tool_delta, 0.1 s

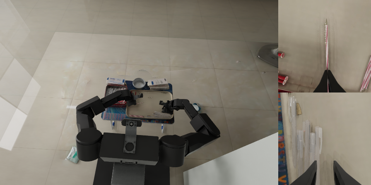R 213 1210 573, -50 86 11, 19 -1 98, 25. L -24 1194 626, 33 94 6, 18 0 -98, 1. Camera 1248, 1 85 52, 100 -1 0

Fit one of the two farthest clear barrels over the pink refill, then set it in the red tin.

R495500502500499500502 L503501500500500500499
